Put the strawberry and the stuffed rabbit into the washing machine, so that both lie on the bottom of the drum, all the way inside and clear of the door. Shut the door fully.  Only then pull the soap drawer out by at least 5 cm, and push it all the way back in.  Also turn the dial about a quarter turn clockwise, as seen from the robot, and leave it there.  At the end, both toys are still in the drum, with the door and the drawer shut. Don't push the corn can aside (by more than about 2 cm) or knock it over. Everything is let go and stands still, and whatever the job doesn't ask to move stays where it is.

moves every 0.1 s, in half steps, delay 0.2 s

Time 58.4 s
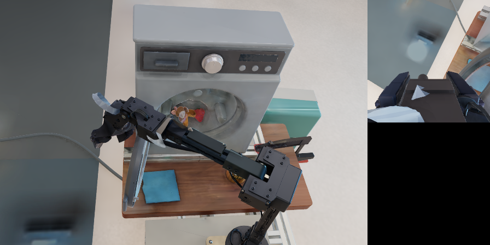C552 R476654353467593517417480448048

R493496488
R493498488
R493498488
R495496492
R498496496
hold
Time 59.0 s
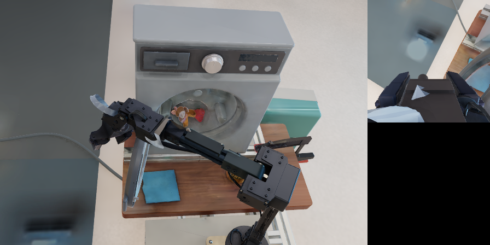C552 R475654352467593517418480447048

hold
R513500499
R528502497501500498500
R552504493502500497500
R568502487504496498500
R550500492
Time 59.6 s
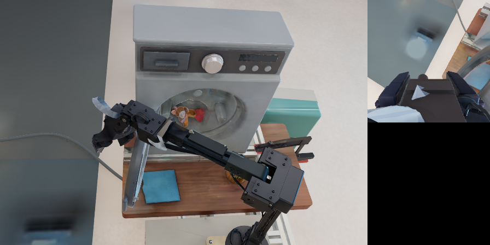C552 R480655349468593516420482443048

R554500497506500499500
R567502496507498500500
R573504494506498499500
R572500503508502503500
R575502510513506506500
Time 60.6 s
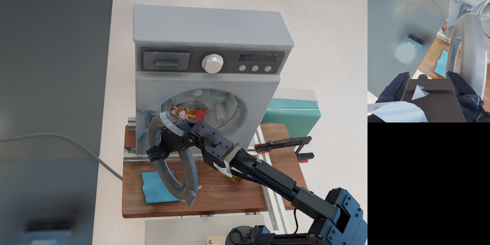C552 R511654350462586534420488442048

R567502540523522508500
R558502535520520506500
R557502541519522503500
R557502551522522502500
R549504546519520503500
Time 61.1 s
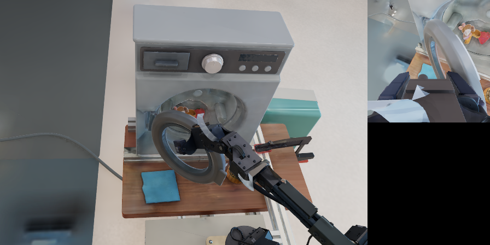C552 R524653359463576554413493451048

R546506551516522501500
R543508559519520500500
R540508556517518499500
R534514555510518499500
R526512555510516499500
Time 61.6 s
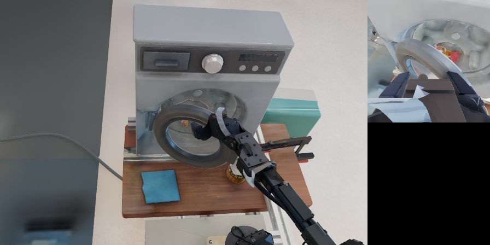C552 R533652371471564571407500462048

R519510541507510500500
R513506535507508500500
R512502536506508502500
R509502534506506502500
R508502522503506502500
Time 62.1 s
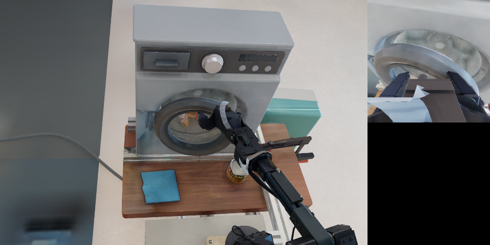C552 R536654380476559577405502469048

R507500519503506502500
R507498519
R506498520504504500500
R507498519504504500500
R505498518
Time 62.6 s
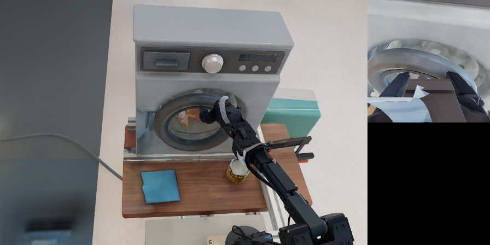C552 R537654385478556579404502471048

R505498518503504502500
R505498518505504503500
R504502512
R505502510
R503502509
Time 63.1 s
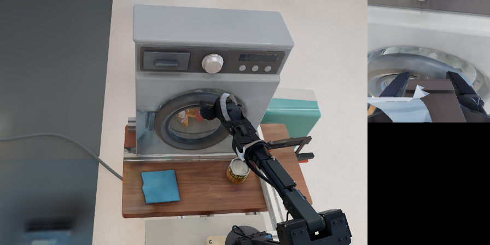C552 R537653387478555581404501473048

R503502509
R503504509
R502504508
R502504508
R502504508
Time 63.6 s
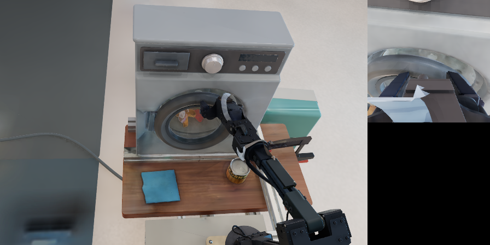C552 R537653387478554581404502473048

R503504509
R503504509
R502504508
R502504508
R503504509
R502496497509500504500
R503488488517498506500
R500476478527498510500
R502468471530500512500
R497448479536500511500
R490440489536502511500
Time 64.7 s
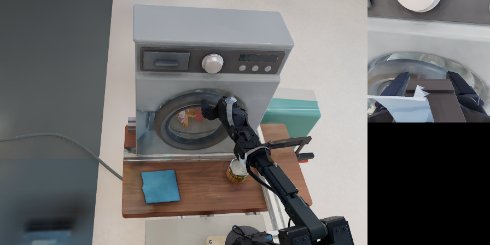C552 R538648385475538589404500473048

R487430499534504510500
R486428500532508509500
R483434508528512508500
R480432513525512509500
R480450520514516504500
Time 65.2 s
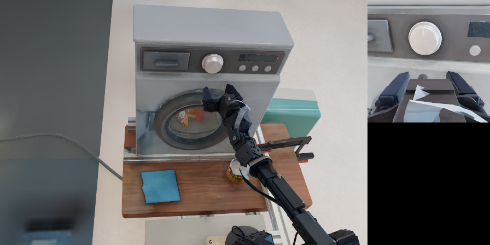C552 R536632384479510597402501479048

R480466528506520502500
R483484520502512501500
R490498508
hold
hold
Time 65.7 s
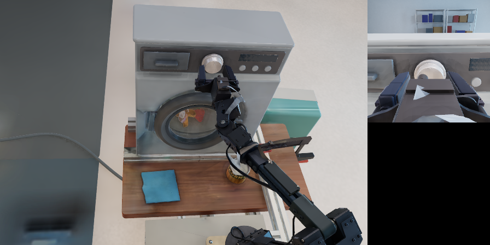C552 R533624388490502599401500490048

R503498502
R503498502
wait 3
R503502507
R503502514
R501504513
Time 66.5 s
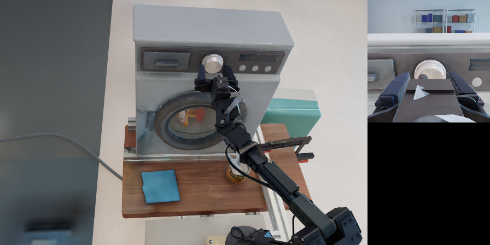C552 R532624389490502599400500490048

R502502511
R502502511
R503504514
R502506516
R500506512
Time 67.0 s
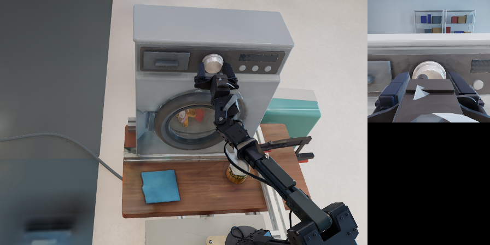C552 R533624391491501600400500491048

R500504504500498500495
R499502502500498500495
R501504503498498499495
R502502501498498499495
R500502500498498499495
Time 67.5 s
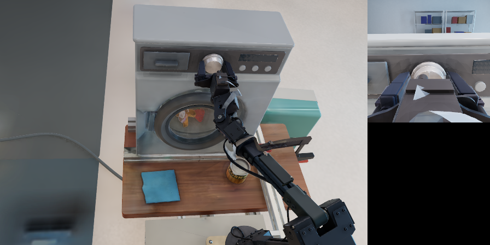C552 R533624392491501600400499491046

R499504502498498499508
hold
hold
hold
R500502500497500524500
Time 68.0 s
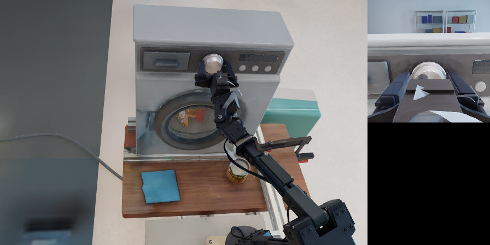C552 R533624392490501600400499490046

R500502500494500546500
R500500500492500571500
R500502500491500592500
R500500500490500598500
R500500500490500598500
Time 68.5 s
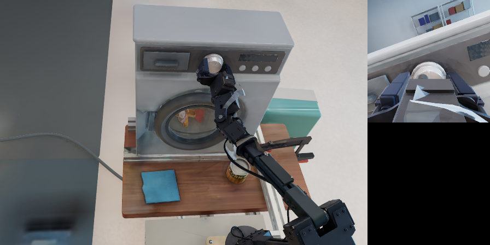C552 R533625392489500599414450491046

R499502502490500598500
R500502500490500598500
R500502500490500586500
R499502502493500574500
R500502500496502540514
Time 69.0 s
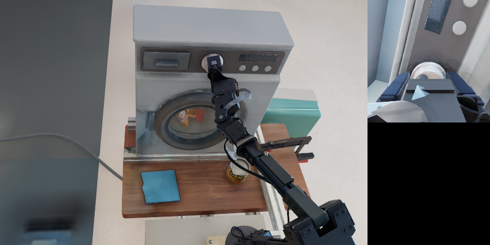C552 R532626392489499599484401497046

R500500500499502509500
hold
hold
hold
hold
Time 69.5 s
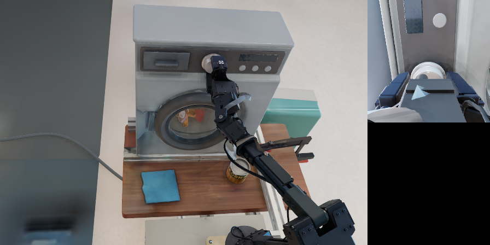C552 R531626392489499599502400499048

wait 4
R500500488
R499500476499500497500
R479498465
R465500458501496498500
R436500466501492498488
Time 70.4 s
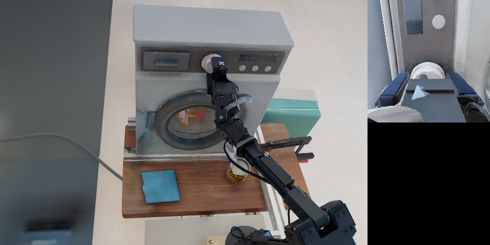C552 R531626390492500600502400500048

R423502479501492498488
R426502486501492498492
R426502493498494499488
R431500496498498499489
R436498497501498498494
